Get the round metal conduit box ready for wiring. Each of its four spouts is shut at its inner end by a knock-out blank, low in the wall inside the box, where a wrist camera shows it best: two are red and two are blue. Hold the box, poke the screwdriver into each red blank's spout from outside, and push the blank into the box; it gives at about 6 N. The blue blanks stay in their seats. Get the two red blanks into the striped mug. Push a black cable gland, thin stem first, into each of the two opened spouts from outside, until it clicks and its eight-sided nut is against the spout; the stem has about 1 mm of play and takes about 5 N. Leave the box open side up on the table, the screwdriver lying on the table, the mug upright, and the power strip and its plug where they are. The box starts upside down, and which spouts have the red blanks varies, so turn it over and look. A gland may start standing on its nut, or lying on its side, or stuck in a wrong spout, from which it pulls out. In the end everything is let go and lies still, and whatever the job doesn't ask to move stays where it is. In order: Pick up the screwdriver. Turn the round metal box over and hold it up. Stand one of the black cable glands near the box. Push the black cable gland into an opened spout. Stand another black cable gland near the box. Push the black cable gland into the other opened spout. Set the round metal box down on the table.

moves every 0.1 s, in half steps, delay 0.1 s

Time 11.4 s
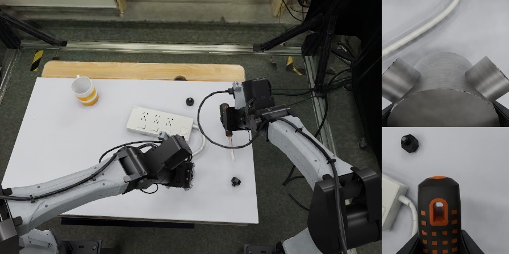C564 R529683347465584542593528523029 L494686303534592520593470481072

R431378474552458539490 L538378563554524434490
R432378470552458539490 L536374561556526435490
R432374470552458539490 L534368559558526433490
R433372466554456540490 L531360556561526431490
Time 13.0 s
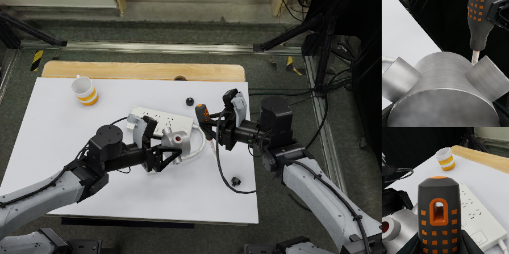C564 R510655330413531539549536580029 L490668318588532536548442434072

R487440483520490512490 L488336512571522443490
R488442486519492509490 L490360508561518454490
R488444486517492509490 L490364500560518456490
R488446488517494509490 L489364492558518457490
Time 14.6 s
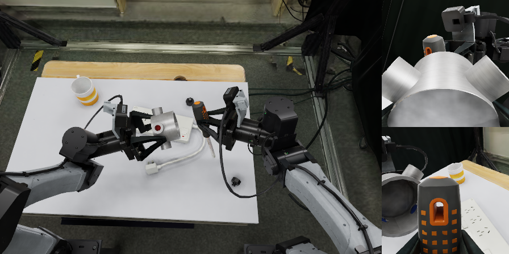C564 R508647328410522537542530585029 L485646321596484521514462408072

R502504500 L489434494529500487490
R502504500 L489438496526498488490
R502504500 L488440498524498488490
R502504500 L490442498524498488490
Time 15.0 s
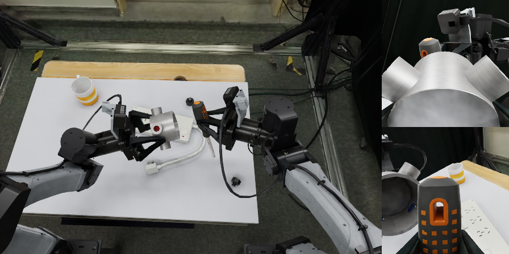C564 R508646328410522537542530585029 L484645320596482520513465407072

R502504500 L494446497522498490490
L497456495518500491490
R502504500 L497472495511500496490
L499484496
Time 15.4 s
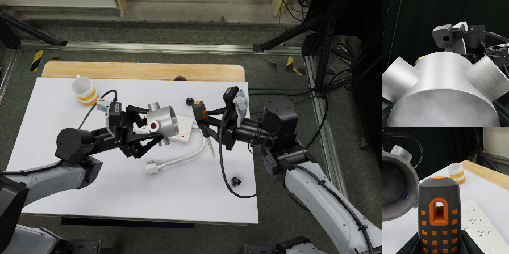C564 R508646328410522537542530585029 L484639320595476519512472405072

L498494498
hold
L501506504
L501506504
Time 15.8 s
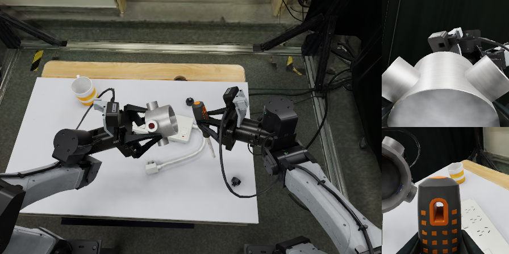C564 R508647328410522537542531585029 L483637320595475518511475404072

L501506504
L501508504
L502508502
L502506502
L502506502
L500504502
hold
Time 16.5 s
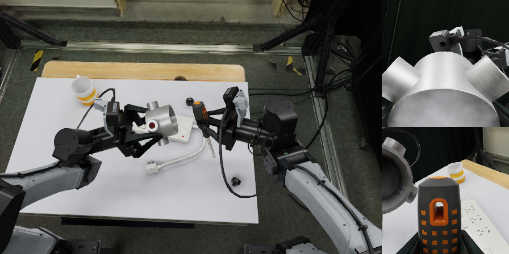C564 R508647328410522537542531585029 L484638320595476518511474404072

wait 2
R495494491504498499490 L500502500522494504490
R491486482508496499490 L500502500541488507490
R484468461521492498490 L500502500578478516490
R478452439531486497490 L500502500606470520490
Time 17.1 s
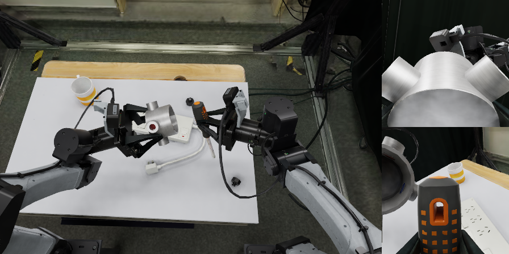C564 R507646327410522537542530586029 L483638320595476518515484402072

R481462446527488499490 L500502500590476518490
R483470444529486497490 L500502500592474518490
R481478444529486495490 L500502500598472519490
R481482444527488495490 L500502500592474518490
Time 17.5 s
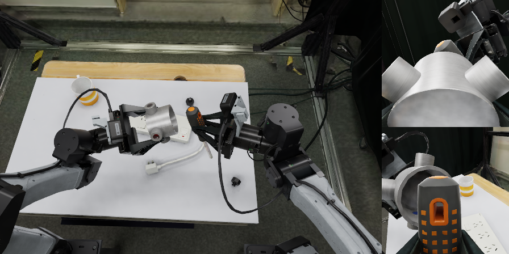C564 R504637319407516533536515592029 L483638320595476518525530408072

R481470436533486496490 L500502500600472519490
R481468436537486496490 L500502500608470521490
R485478447531488495490 L500502500596474519490
R483480444531488495490 L500502500600472519490
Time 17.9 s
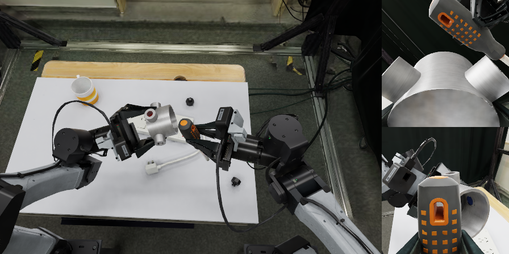C564 R500629308404510528527498596029 L483637320595476518530572437072

R484478440533488496490 L500502500604472520490
R483478444531488495490 L500502500596474519490
R484472438533488498490 L500502500582478516490
R486470439535488498490 L500502500571480514490
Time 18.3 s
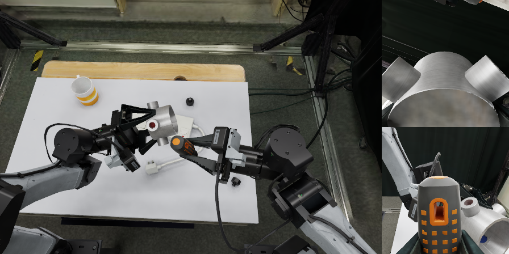C564 R497624298402506521519482597029 L484638320595476519527594481072

R486468441535490498490 L500500500557484510490
R489460437536490500490 L509500495537492507490
R489454437538490501490 L516500491522498504490
R490452443536490502490 L520500487510502502490
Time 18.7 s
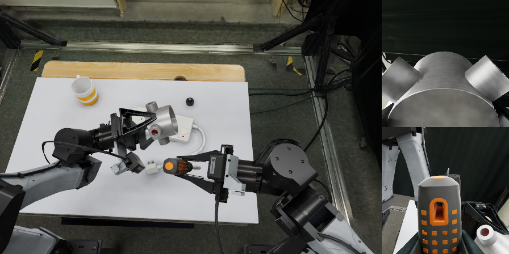C564 R495619287401504513511467594029 L484637320595476519523597509072

R490448441540490503490 L539500474504512501490
R488450441544488504490 L557500463498518500490
R490462454536492502490 L552502468496516499490
R488464463536494504490 L551508472494516501490
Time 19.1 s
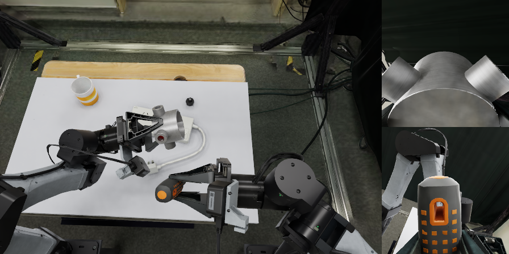C564 R492612276400500504503450586029 L489635315596475511524596513072

R489468472534496504490 L546514480491514503490
R486468473534494504490 L548514480491514503490
R489472482528496503490 L542514481491512503490
R486478487528496503490 L535514486491508503490
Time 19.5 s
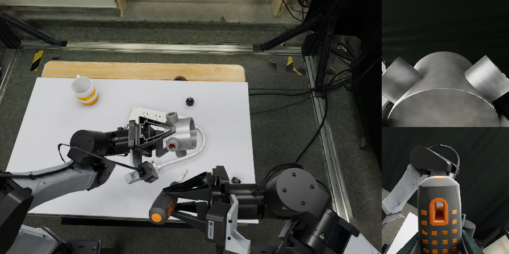C564 R490608270400498498499437578029 L496635311597474503525596512072

R481484491528494503490 L528514489491506503490
R481484493528494503490 L528514493491506503490
R486488500524494504490 L521514498491504503490
R493490505521494506490 L516516503491500503490
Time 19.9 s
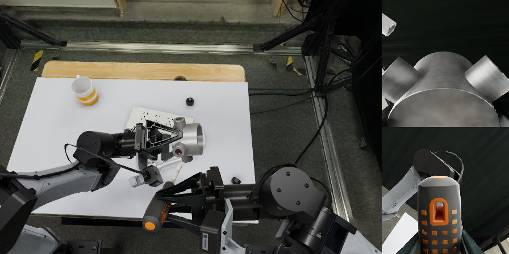C564 R488607268400499495497429570029 L499634308597474498526596510072

R495490505517496505490 L510516504491500505490
R499492508513496506490 L510516504491500503490
R498496510509498506490 L510514504491500503490
R501496508507498505490 L508512501491500503490
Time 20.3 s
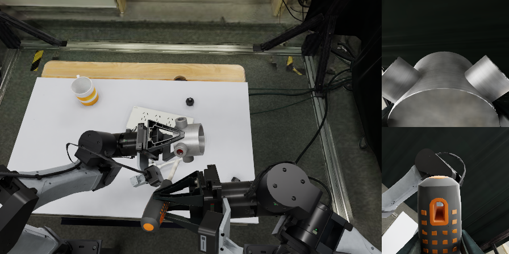C564 R488607269400499493496425566029 L500635308597475498525596510072

R497500506506498503490 L508510503493500503490
R495502503 L506508503494498501490
R495504503 L503506505
R495504505 L501504504
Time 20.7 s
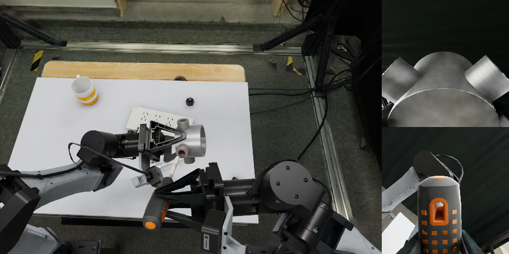C564 R488606269400498492497424565029 L501636308597476498524597508072

R495502505
R495504503
R497504504
hold
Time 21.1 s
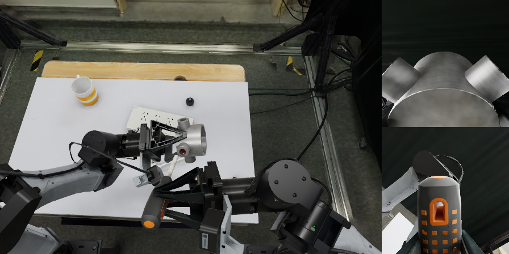C564 R488606270400497492497423564029 L501636308597476500524597507072

hold
hold
hold
hold
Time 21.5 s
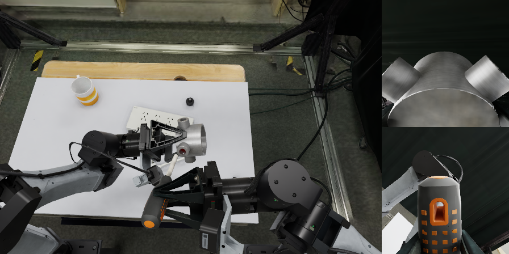C564 R488606270400497492497423563029 L501636308597476500524597507072

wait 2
R502502500
R504502503
R507504505
R511502506
R513502506
R515500505
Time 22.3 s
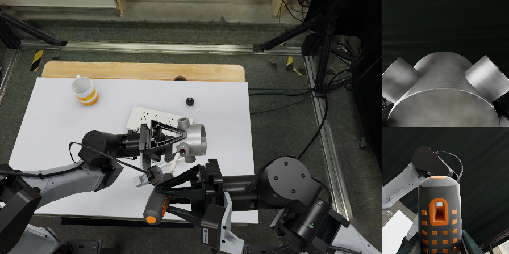C564 R488607272400498493497423564029 L501636308597476500524597507072

R512498500
R513498498
R511498498
R510500502
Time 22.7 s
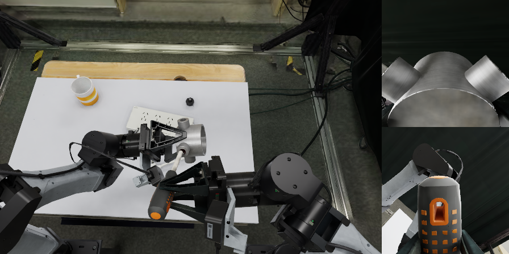C564 R490608273400498492496423564029 L501637308597476500524597506072

R508500503
R505502505
R504502503
hold
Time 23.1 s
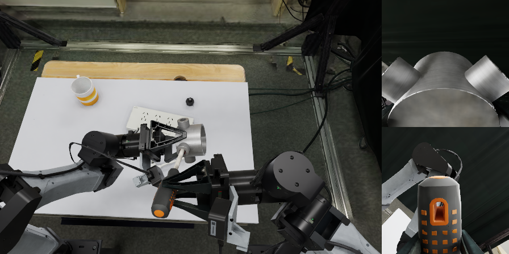C564 R491609274400497492497423563029 L501637308597476500524597506072

R503498496
R503496496
R502496498
R502496498
R502498498
R502498498
